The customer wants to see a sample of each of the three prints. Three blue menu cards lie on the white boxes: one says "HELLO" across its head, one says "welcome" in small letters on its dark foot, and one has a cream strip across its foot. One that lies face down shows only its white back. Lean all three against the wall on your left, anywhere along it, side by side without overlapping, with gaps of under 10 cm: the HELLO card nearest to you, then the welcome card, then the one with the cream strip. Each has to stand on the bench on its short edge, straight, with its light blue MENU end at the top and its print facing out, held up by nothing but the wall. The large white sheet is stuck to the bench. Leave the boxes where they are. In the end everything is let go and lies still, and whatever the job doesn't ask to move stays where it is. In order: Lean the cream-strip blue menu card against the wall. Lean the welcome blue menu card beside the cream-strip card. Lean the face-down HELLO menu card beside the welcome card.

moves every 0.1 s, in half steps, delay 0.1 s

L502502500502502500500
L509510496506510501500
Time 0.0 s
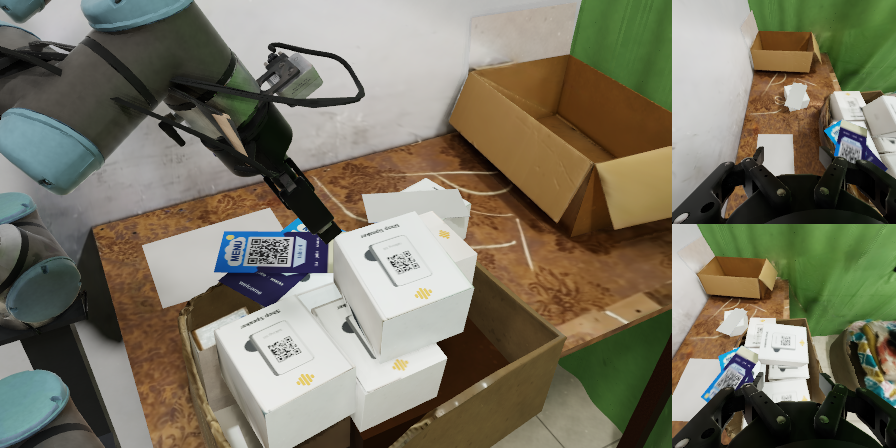C538 R489610389544587522545499411088 L442610485544587522544500410087

L521520490514520501500
L533534482525534503500
L545550471535548504500
L555562459545560504500
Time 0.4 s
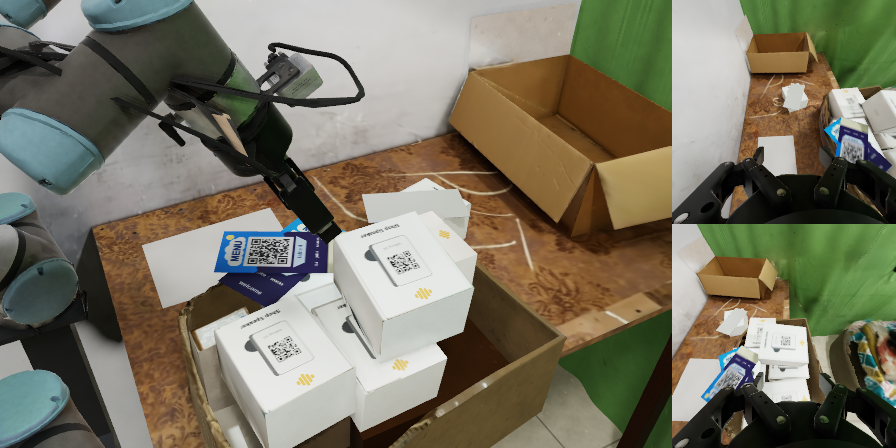C538 R489610389544587522545499411088 L444613483545586524535507407087

L562574441554572504500
L565582425562580505500
L562588407568586504500
L553592390573590500500
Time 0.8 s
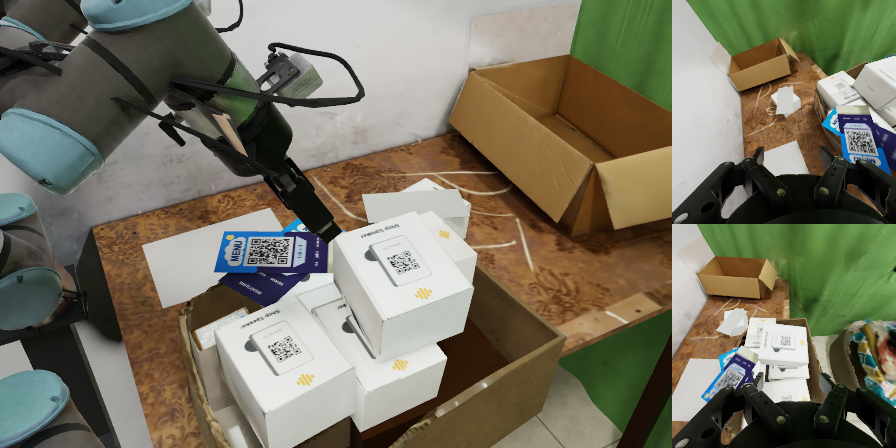C538 R489610389544587522545499411088 L452621476552581528506529405087

L539592375577592500500
L523590363579592497500
L504586357580590495500
L485580354578586493500
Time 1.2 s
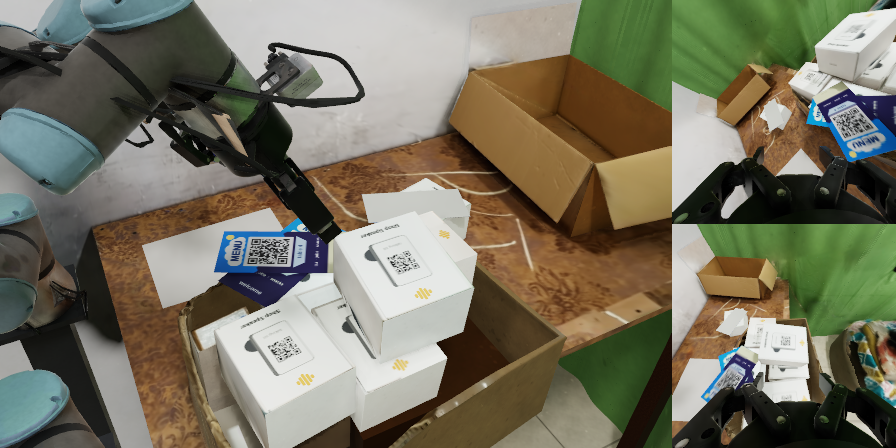C538 R489610389544587522545499411088 L457632461564571530472558423087

L467574360575580490500
L451566369571572489500
L441558381565566488500
L434548398557556489500
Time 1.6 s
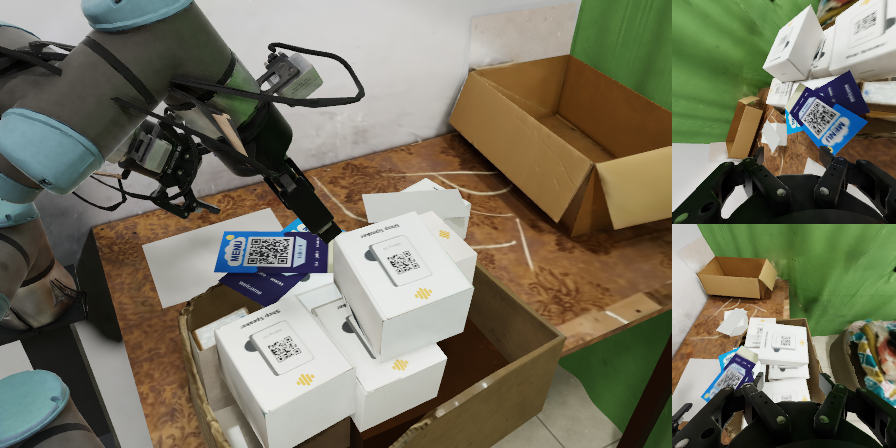C538 R489610389544587522545499411088 L453641445576559528455578457087

L435540416549548489500
L443530435539538491500
L457522455529526492500
L470514471519516494500
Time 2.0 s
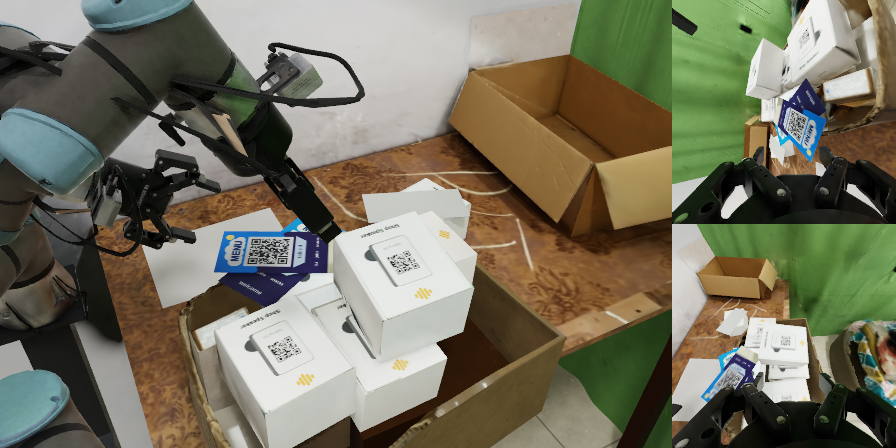C538 R489610389544587522545499411088 L446645435583550523453586482087

L483508485512510498500
L490504492506504499500
L495502497
hold
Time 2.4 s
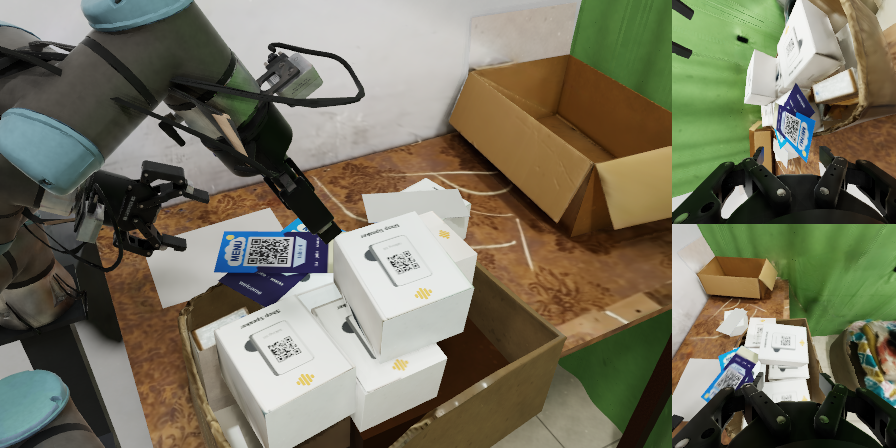C538 R489610389544587522545499411088 L444646433585548522453588488087

hold
hold
hold
L504510499501500494500
L510518500504500487500
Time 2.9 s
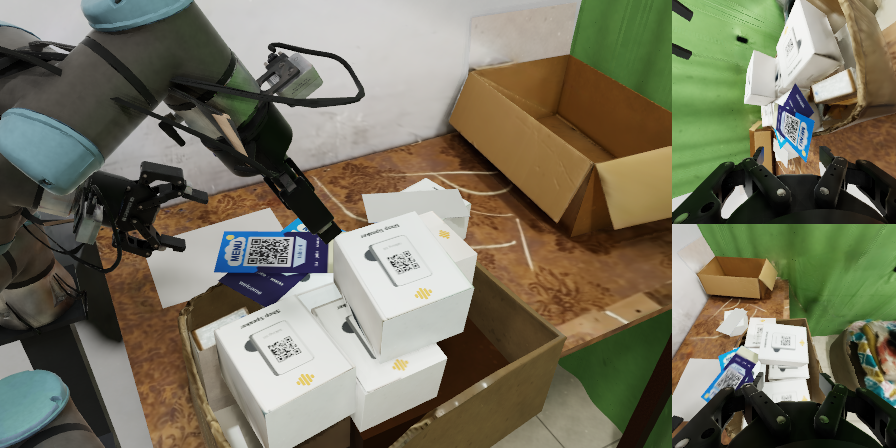C538 R489610389544587522545499411088 L443646433585548522453588488087

L514528499504500479500
L516534501507500474500
L516536501507500472500
L518538501507500472500
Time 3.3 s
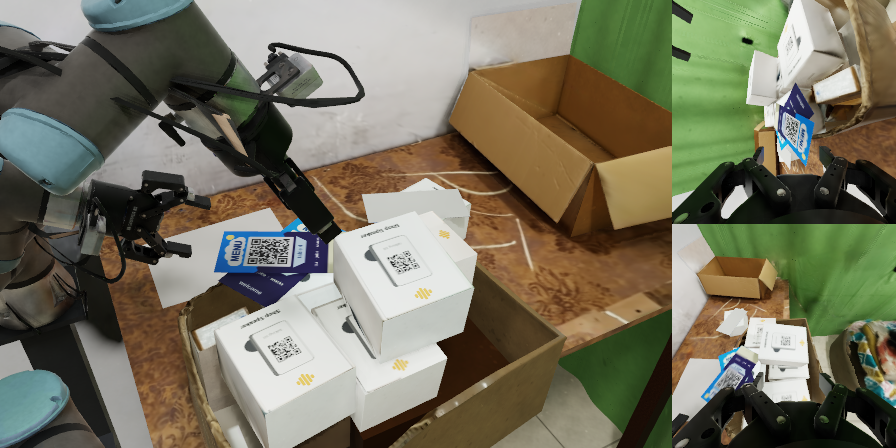C538 R489610389544587522545499411088 L446650433589540523461592490087

L518538501507500470500
L518534501505500475500
L523526504505500481500
L530518507504500487500
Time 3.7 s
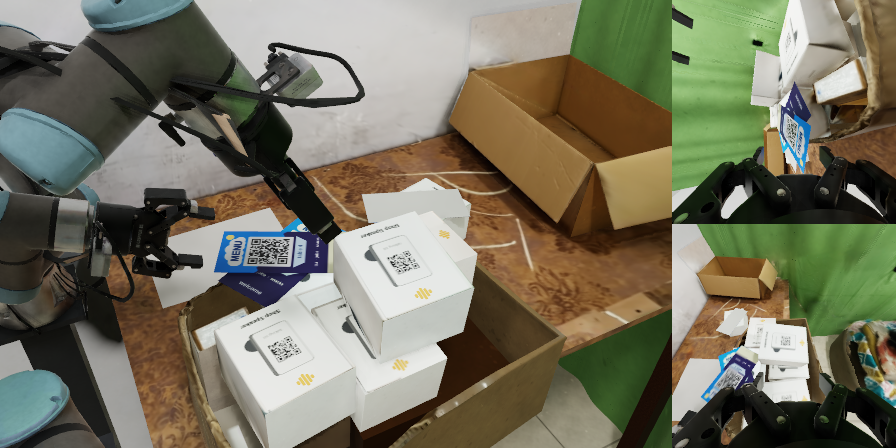C538 R489610389544587522545499411088 L448654433593529524472596493087

L528512507502500491500
L534508510
L539504511
L534502510
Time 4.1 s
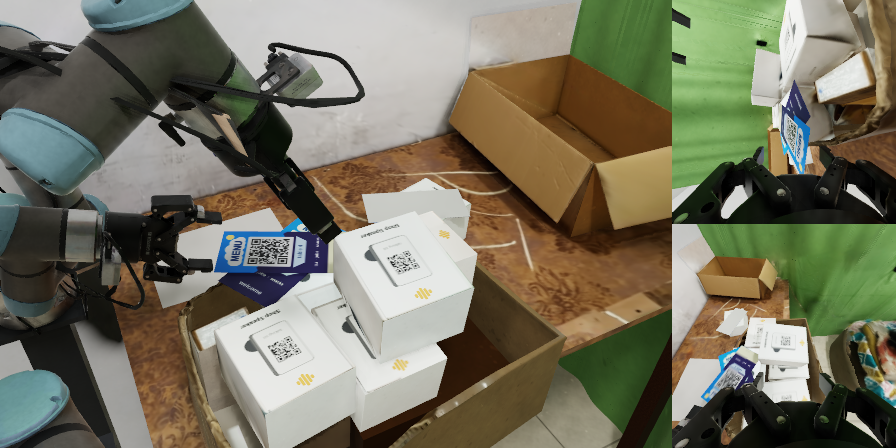C538 R489610389544587522545499411088 L451656434593526524475597494087

L534502508
L532502508
L523498506500500500480
L515494503500500500480
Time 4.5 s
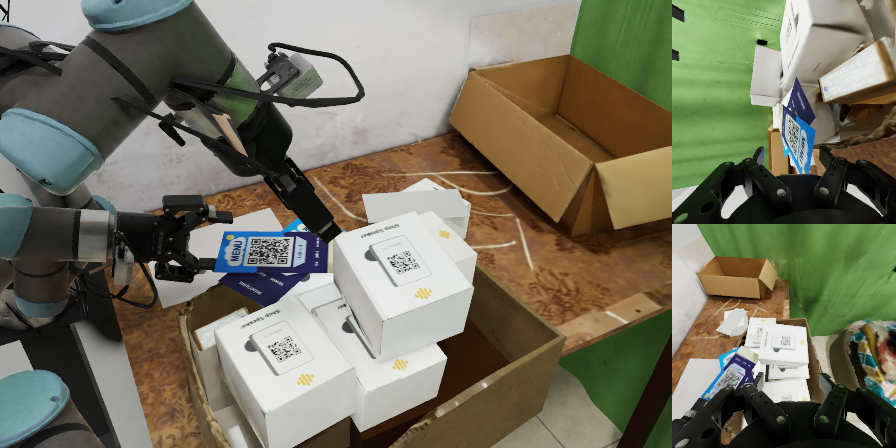C538 R489610389544587522545499411088 L455656435594526524475597494087

L506486501500500500463
L498480500500500500463
L494470499500500500460
L489464498500500500465
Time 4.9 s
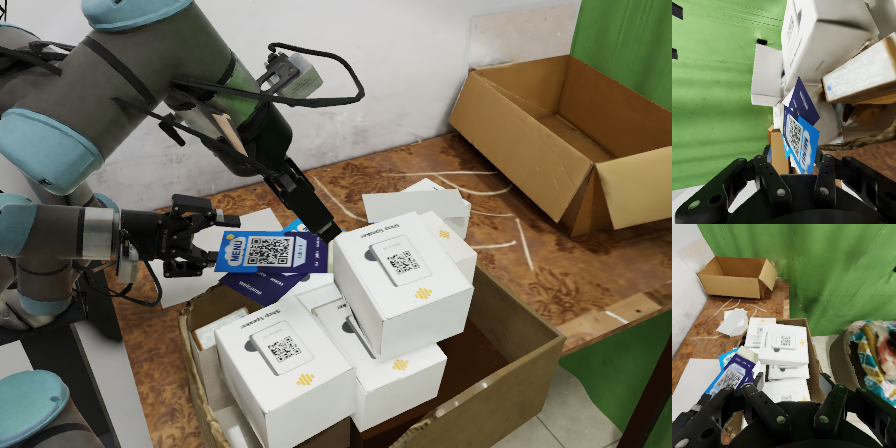C538 R489610389544587522545499411088 L456655435593526524475597494059

L487460496500500500460
L487460496500500500465
L489468496500500498460
L493478497500500498464
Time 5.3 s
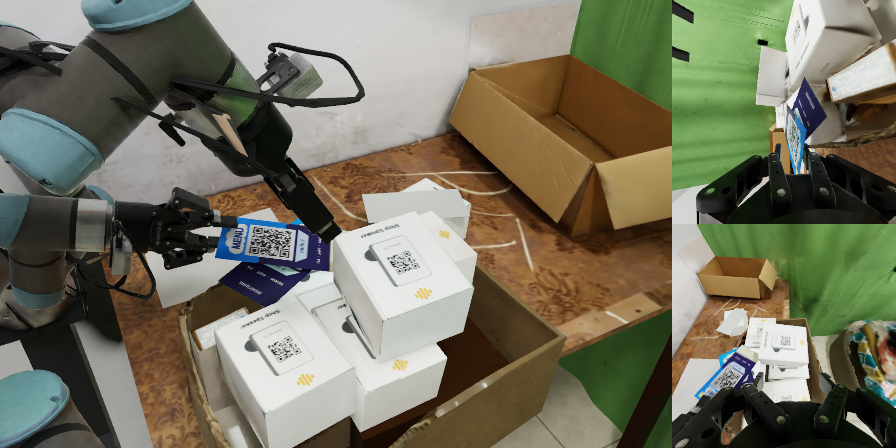C538 R489610389544587522545499411088 L454651435593526524474597494026

L496486499498500498474
L498492500498500500482
L500494500498500500490
L500496500
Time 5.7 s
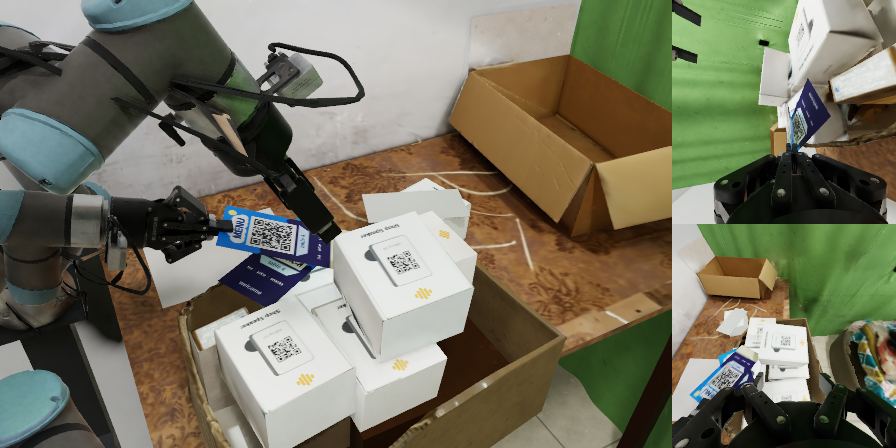C538 R489610389544587522545499411088 L454649435593526524475597494003

hold
hold
hold
hold
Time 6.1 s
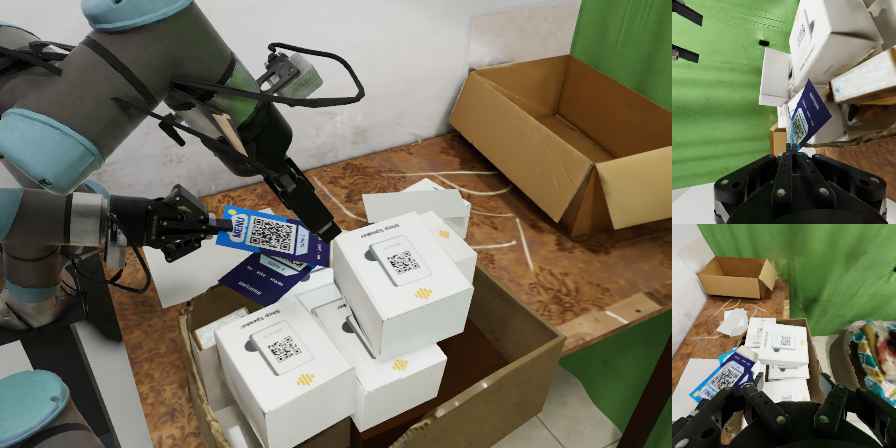C538 R489610389544587522545499411088 L454649435593526524475596493003

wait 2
L501486506
L502470510
L502434522
L504404532
L503378540
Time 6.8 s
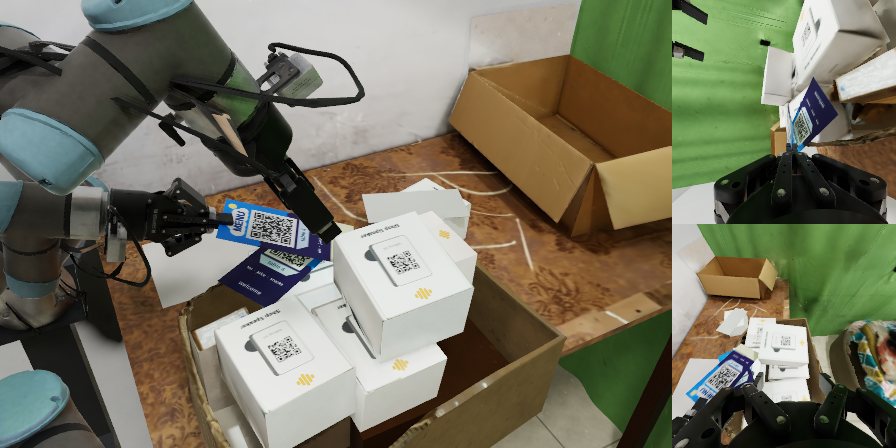C538 R489610389544587522545499411088 L454644436593526524475597493003

L503362546
L501354549
L501350551
L500370543
